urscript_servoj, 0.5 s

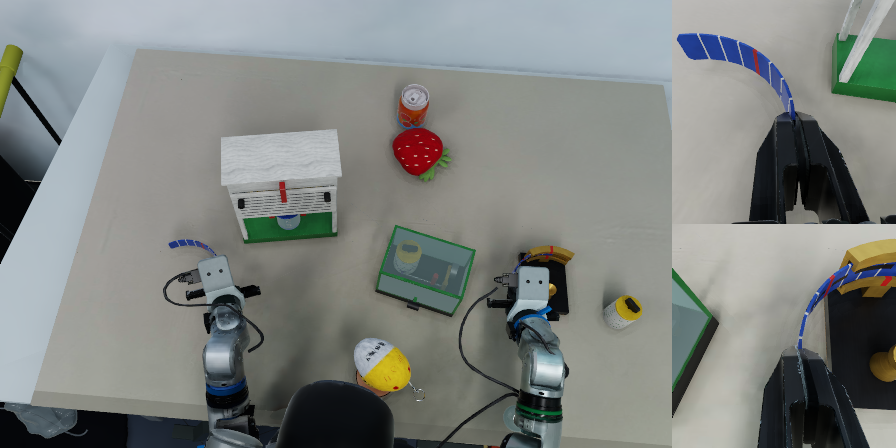R joints -25 -41 -11 -6 38 64 7, 347 -288 52, 77 2 -63, 4 -100 2, 2. L joints -18 14 23 -31 -17 71 22, 346 244 56, 81 30 -50, 35 -94 0, 2. Camera -34 12 1058, 44 3 -90, 7 -100 1
servoj([-0.4352, -0.7198, -0.1942, -0.0996, 0.6562, 1.1178, 0.1206]) # right
rq_move(248) # right
servoj([-0.3085, 0.2385, 0.4050, -0.5349, -0.3017, 1.2325, 0.3849]) # left
rq_move(249) # left

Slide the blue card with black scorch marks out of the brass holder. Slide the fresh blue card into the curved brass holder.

servoj([-0.3278, -1.0062, -0.0753, 0.1305, 0.5897, 0.6898, 0.7410]) # right
rq_move(255) # right
servoj([-0.3086, 0.2385, 0.4050, -0.5349, -0.3023, 1.2308, 0.3853]) # left
rq_move(255) # left
